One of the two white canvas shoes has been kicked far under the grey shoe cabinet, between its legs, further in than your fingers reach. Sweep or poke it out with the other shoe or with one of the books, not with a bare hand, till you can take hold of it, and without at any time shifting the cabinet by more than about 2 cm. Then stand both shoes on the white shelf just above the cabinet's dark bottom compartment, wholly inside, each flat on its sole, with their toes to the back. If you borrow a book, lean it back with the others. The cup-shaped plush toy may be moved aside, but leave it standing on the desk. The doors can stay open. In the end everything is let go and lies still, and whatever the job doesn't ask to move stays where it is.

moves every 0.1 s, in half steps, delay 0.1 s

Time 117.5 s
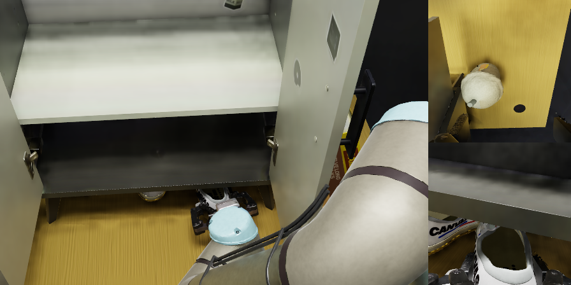C549 R497741428475529592595489529062 L370653362497589546400500494087

R504502533500508500490
R502502531500508500490
R487502518500498500490
R475500505500488500490
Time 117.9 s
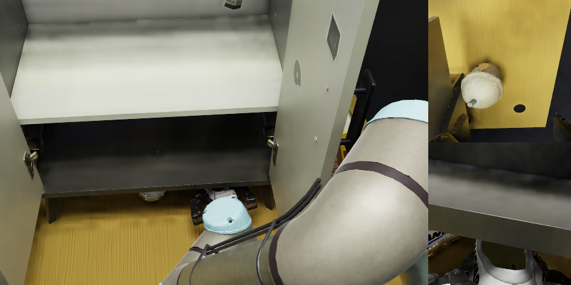C549 R497741433479529593596489525062 L370653362497589546400500494087

R464500495500482500490
R472500496500486500490
R472500496500486500490
R470498496500484502490
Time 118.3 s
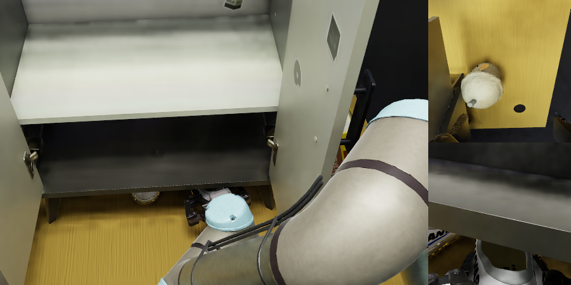C549 R492741433470529591593489534062 L370653362497589546400500494087

R464498495500480502490
R474498496500486500490
R484498486500492500490
R489498476
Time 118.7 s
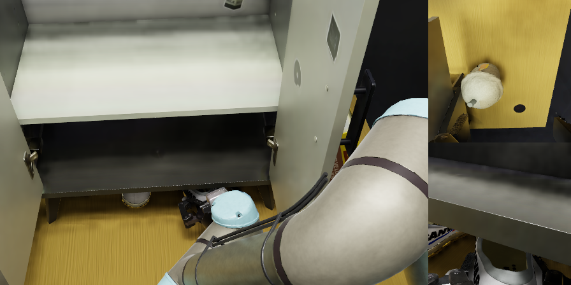C549 R487741432462529588590489543062 L370653362497589546400500494087

R492498467
R494498467502500500490
R495498465
R492496467
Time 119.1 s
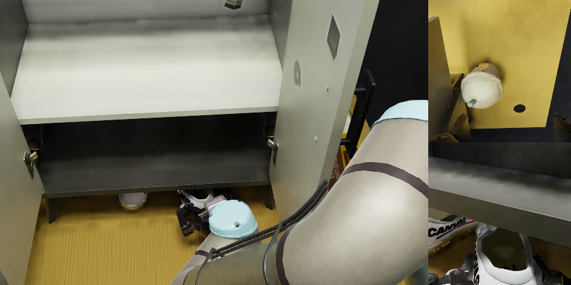C549 R487741426462529588590489543062 L370653362497589546400500494087

R492496467
R493498475
R495498475502500502490
R496498473
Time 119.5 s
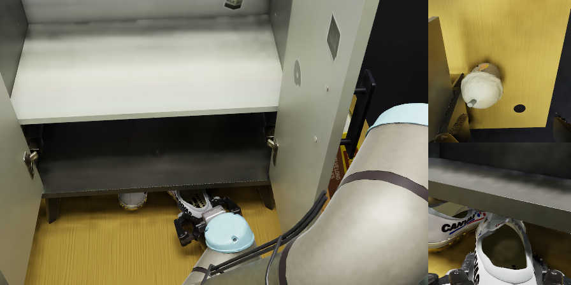C549 R486741421462529588590489543062 L370653362497589546400500494087

R494498467
R492498467
R494498467
R494498467
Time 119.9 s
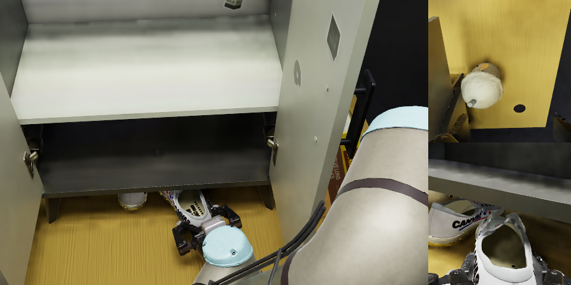C549 R485741415462528588590489543062 L370653362497589546400500494087

R494498467502500502490
R493498475
R495498475
R496498473
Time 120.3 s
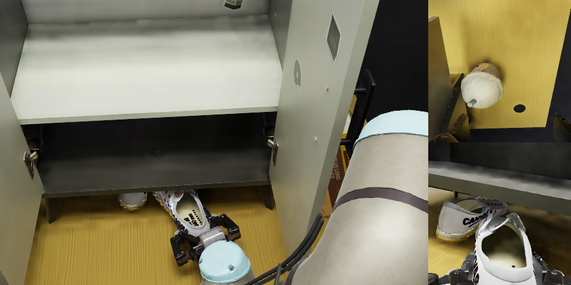C549 R484741410461527588590490543062 L370653362497589546400500494087

R495498465
R494498467
R494498467502500500490
R494498467
